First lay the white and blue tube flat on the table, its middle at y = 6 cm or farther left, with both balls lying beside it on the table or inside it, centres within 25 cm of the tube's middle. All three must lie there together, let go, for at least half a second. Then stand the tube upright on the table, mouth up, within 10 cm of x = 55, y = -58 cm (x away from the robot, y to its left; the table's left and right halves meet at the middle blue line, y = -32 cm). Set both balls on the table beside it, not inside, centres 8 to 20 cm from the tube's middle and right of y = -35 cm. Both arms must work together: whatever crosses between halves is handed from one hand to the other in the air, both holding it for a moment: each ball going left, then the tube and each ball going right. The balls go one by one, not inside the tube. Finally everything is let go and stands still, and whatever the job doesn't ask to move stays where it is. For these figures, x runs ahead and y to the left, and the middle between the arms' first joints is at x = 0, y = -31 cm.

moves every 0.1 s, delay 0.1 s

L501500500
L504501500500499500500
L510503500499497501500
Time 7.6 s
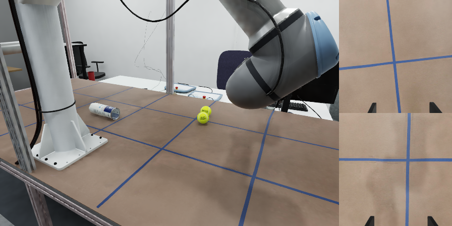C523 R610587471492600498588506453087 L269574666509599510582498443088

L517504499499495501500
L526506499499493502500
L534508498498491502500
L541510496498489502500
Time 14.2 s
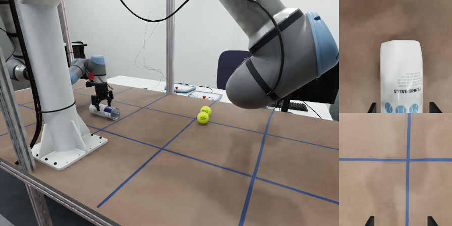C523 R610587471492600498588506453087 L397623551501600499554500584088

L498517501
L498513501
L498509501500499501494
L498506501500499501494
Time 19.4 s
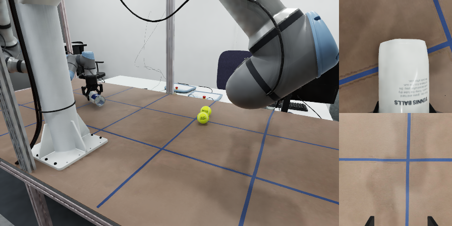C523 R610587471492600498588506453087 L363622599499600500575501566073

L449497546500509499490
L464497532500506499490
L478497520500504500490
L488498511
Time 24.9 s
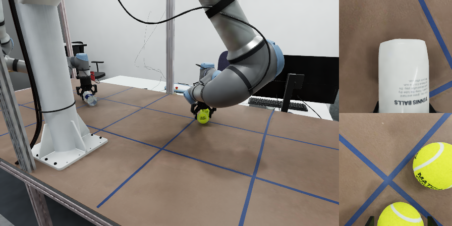C523 R549628527500600500597500522087 L348627613500600500581500558073

R500501499500500500481 L500500499500500500515
R501500499499500500480 L500500499500500500515
R501500499499500500483 L499499500
R501499499499500500460
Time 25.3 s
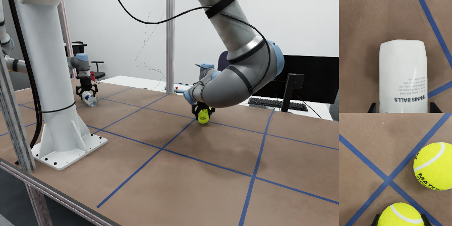C523 R549628527500600500597500522070 L348627613499600500581500558088

R501498500500500500460 L499498500
R497488501501500501460 L499487500
R492478503501501502460 L499477500
R474465509504500507490 L501465499499500499500
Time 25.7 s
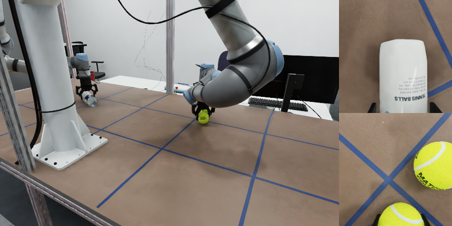C523 R548628527500600500597500522068 L348626613500600500581500558088

R457456515506500511490 L503456499
R442451520508500514490 L517450492496502493500
R432449523509500517490 L529448485494504488500
R427448526510500518490 L544447478491506482500
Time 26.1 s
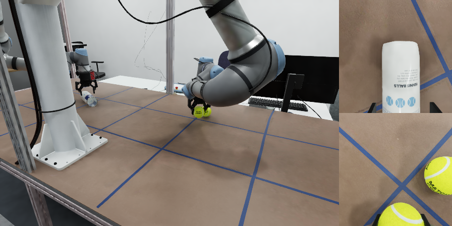C523 R540619530492600504597507522068 L350617612502600499582500558088

R442459520508500514490 L537459481492505484500
R441458522509500514490 L545458477491506481500
R438458522509500515490 L550457475490506479500
R432454524510500516490 L557453471489507476500
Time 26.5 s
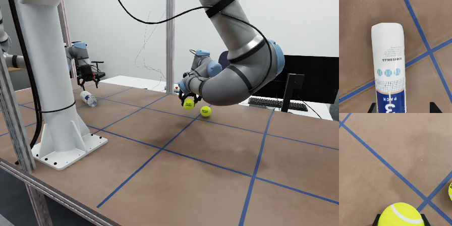C523 R524608536479597511596518523068 L360607607515598491584492554088

R425451525510500518490 L562449468489508474500
R441461520508500514490 L548460475491506480500
R440460520508500515490 L549459475491506479500
R438459521508500515490 L551458474491506478500
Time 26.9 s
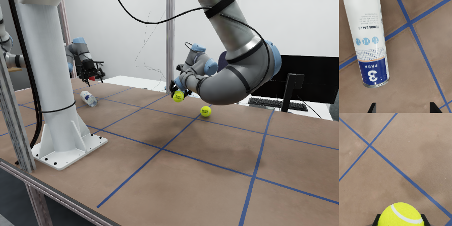C523 R509598541467593519593528524068 L374596600533592481584480551088

R431454523509500517490 L557453471491507475500
R425451525510499518490 L561450468490507473500
R442461519508499514490 L547460475493506479500
R440461519508499514490 L548459474493506478500
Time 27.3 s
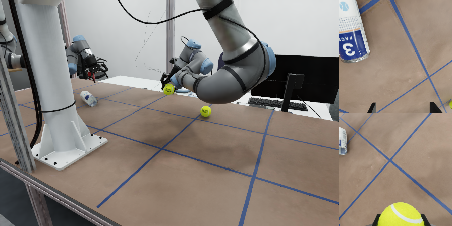C523 R493588547455586525588538527068 L387585593550582472581467548088

R439459520508500515490 L550457474493506477500
R432455522509500517490 L556453470492506474500
R426451524510500518490 L562450467491506472500
R442461519508500514490 L548461474493504478500
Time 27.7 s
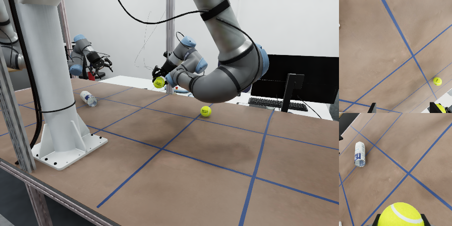C523 R478579552445578531583547530068 L399575586563569465576455547088

R441460519508500515490 L549460473493504478500
R439459520508500515490 L551458473493504477500
R433455522509500517490 L556454470493504474500
R427451524510500518490 L561449468493504471500
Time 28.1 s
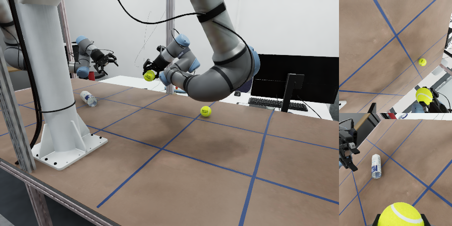C523 R464569557436568536577555534068 L412565580574553459567443547088

R442461519508500514490 L548460474494503477500
R441460519508500515490 L549459474494503477500
R448464517507500513490 L543464477495502480500
R451467516507500512490 L540466479495502481500
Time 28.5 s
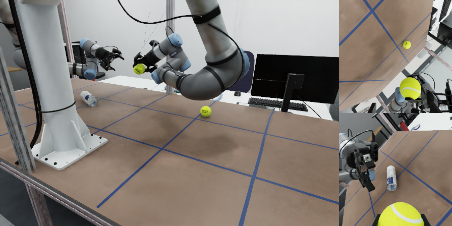C523 R448559562428556541569562538068 L425554573582535454556433549088

R464475512505500509490 L530475484497501486500
R476483508504500506490 L519484490498501491500
R486490504502500503490 L511491494499501495500
R493494502 L505496497
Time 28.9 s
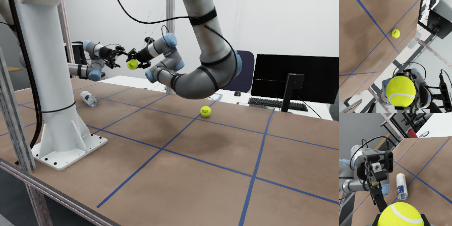C523 R439553565424548543564565540068 L433548568585522452547428551088

R496496501 L503498499
R498497500
R499498500
hold
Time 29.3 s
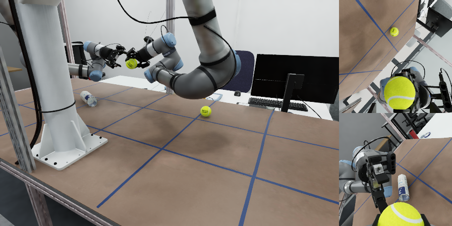C523 R438552566423547543564565541068 L434547568585521452546427551088

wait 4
R496499502 L503502498
R491498505 L508505495
R487497507 L512506493
R484497509 L516507491
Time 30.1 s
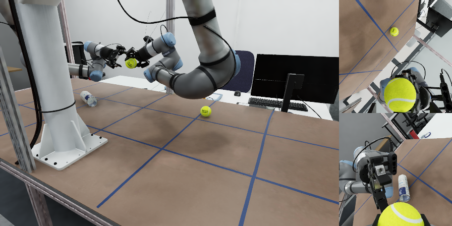C523 R437551566423547543563566541068 L435548568585521452547427551088

R487498508 L513505493
R488499508 L513505493
R488499507 L512504493
R490499506 L510503494
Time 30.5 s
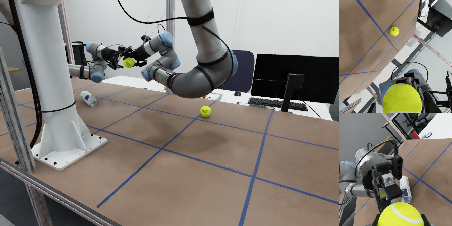C523 R434550568423547543563566541068 L438549566585521452547427551088

R492499505 L508503495
R495500503 L506502497500500500489
R497500502 L504501498500500500489
R499501501 L502500499500500500481
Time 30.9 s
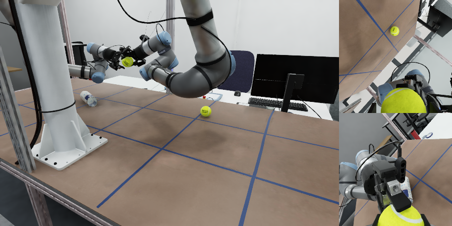C523 R432550569423547543563566541068 L440550565585521452547427551088

R499501501 L502500499500499500481
L501500499500499500477
R500501501 L501500499500500500483
L500499499500500500460
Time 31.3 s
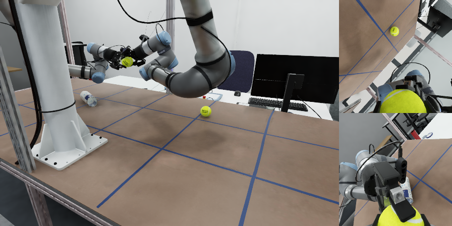C523 R431550569423547543563566541068 L440550565585521452547428551072

L500499500500500500460
R500500500 L500499500500500500460
L500498500500500499460
R500499500500499500520 L500498500
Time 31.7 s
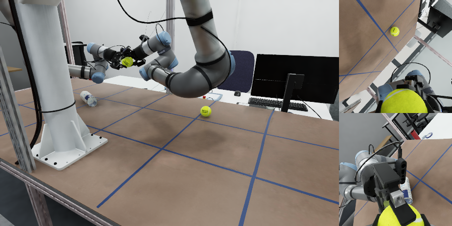C523 R431550570423547543564565541068 L440550564585521452547428551068

R500499500500499500520 L499498500
R500499500500499500520 L500498500
R500499500500500500520 L500498500
R505495497500500500518 L495495502
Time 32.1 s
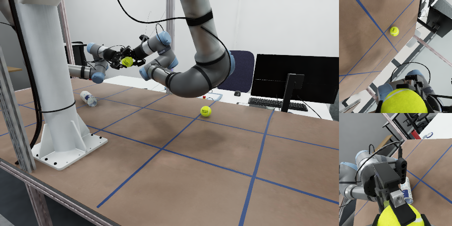C523 R431550570423547543563565541078 L440550565585521452546427551068

R511492494 L490491505
R518486490 L482486509
R525483487 L476482514
R521486489 L479485512
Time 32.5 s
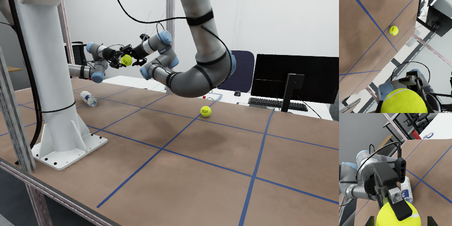C523 R433548568423547543563565542087 L439548565585521452546427551068

R516490492 L485489510
R510494495 L490493506
R506497497 L494496504
R504499499 L496498503
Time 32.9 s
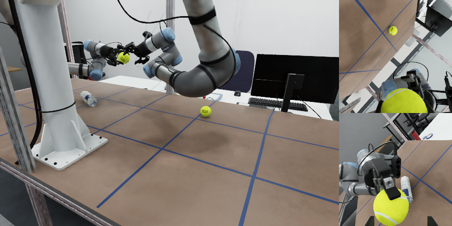C523 R437545566423547543563565542087 L435545567585521452546427551068

L498499502
L498500502
hold
hold
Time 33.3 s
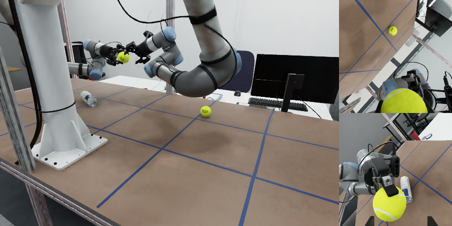C523 R438545566423547543563565541087 L434545568585521452546427551068

hold
hold
R498500500
R498500500
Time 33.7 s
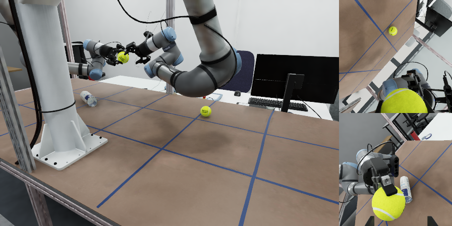C523 R438545566423547543564565541087 L434545568585521452546427551068

R498499499
hold
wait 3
L501502501500500501490
L503506505502498502490
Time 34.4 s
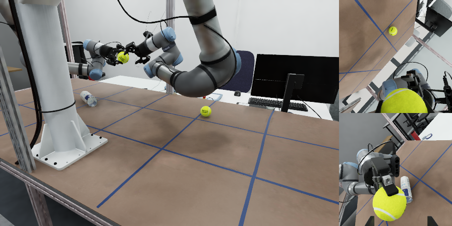C523 R437545566423547543563565541087 L434545568585521452546427551068

L505513512504497504490
L507521521507495507490
L507531531510493510490
L506542542514491513490
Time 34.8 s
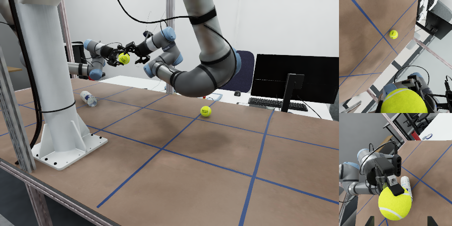C523 R437545566423547543563565541087 L435547570586525455547427550068

L503552551516490517490
L499561559519489520490
L492569566520489523490
L484575571522490526490
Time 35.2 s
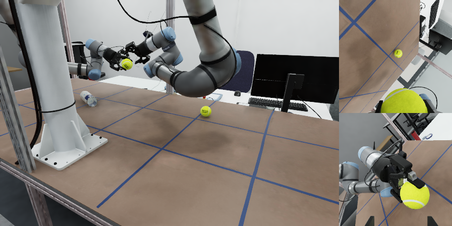C523 R437545566423547543563565541087 L437559581585541466553428544068

L474580575522491529490
L463584578522493532490
L451585578521494534490
L439584577519496535490
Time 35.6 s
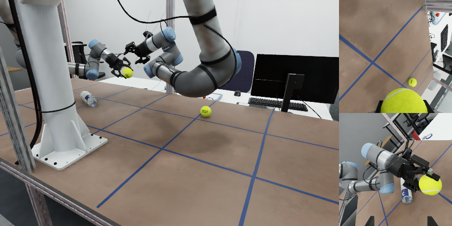C523 R437545566423547543563565541087 L432579599574564482566434536068

L428582574517498536490
L419577569515499537490
L412572563512501537490
L408564556509502537490
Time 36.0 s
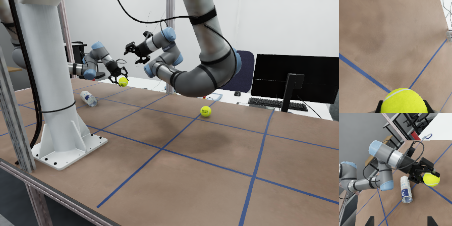C523 R438545566423547543563565541087 L416599617552585495582451529068

L406556549506503535490
L407548541504503533490
L411540534502503530490
L419532527501503526490
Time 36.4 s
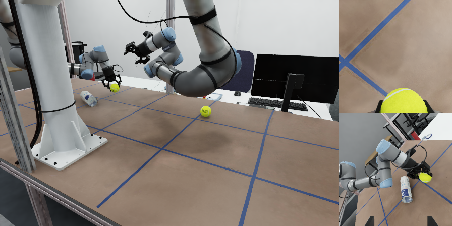C523 R438545566423547543563565541087 L395614629525597501594476525068

L429524520499502522490
L442517515499502518490
L458511510499501513490
L473506507499501508490
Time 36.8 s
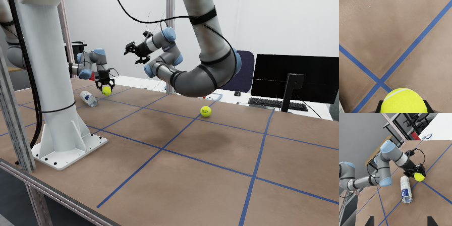C523 R438545566423547543563565541087 L377621635505600500597495523068

L484503504499501504490
L491501503
L495500501
L497500501
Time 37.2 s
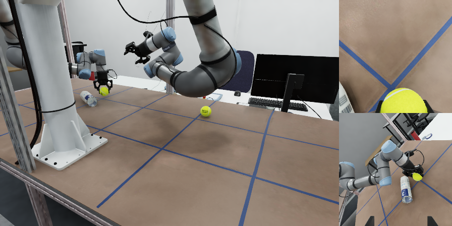C523 R438545566423547543563565541087 L372622636500600500598500522068

L498500501
hold
hold
hold
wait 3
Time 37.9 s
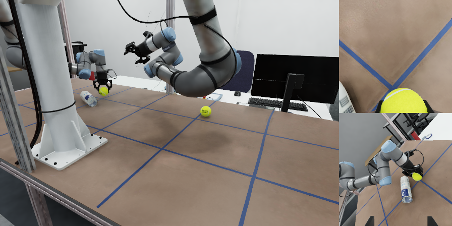C523 R438545566423547543563565541087 L372622636500600499598500522068

R502503502
R511510508500502496500
R525522516499504492500
R544537524499506485500
R565553531497508479500
R586567534495508474500
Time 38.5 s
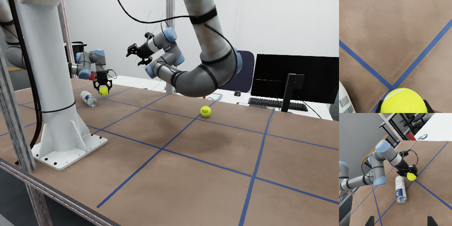C523 R442549569427552545568562539087 L372622636500600499598500522068

R606579533493509469500
R588564524494507475500
R602570518492506473500
R616575510489505471500
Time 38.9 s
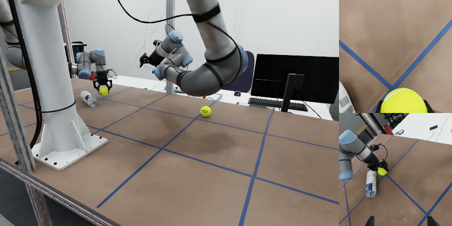C523 R463566577444568547583546532087 L372622636500600499598500522068

R596561505490504476500
R612567497487503474500
R625570486484502472500
R602556485486501478500
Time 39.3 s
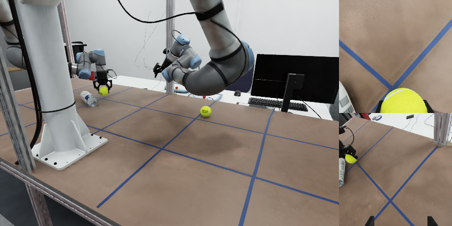C523 R488582579462583542592529525087 L372622636500600499598500522068

R614559474483501477500
R621558463480500478500
R597546468484500483500
R602546458482499483500
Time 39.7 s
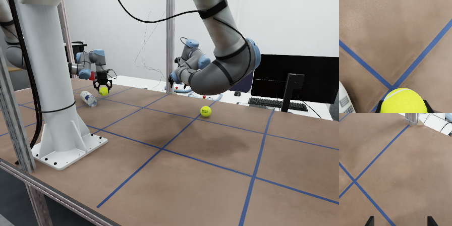C523 R515596574480593530597514522087 L372622636500600499598500522068

R601543450480499484500
R602541443479499485500
R596536441479499487500
R581529446481499490500
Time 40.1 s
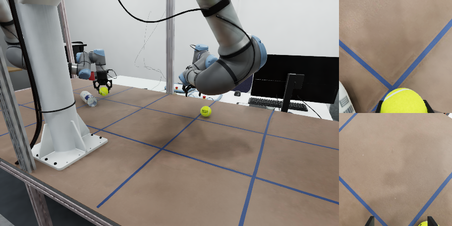C523 R540606563493599515598504521087 L372622636500600499598500522068

R560520457485499493500
R539513471490499496500
R523507482494499498500
R513504490497500499500
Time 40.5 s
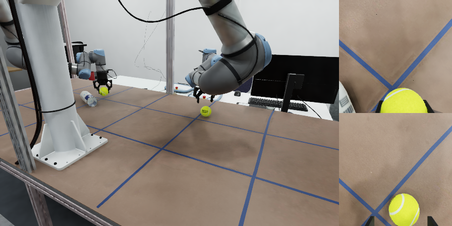C523 R555612552500600502598500522087 L372622636500600499598500522068

R507502494
R504501497
R503501498
R502501498
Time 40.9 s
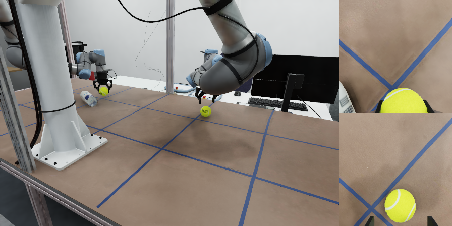C523 R557612551500600500598500522087 L372622636500600499598500522068

hold
hold
hold
hold
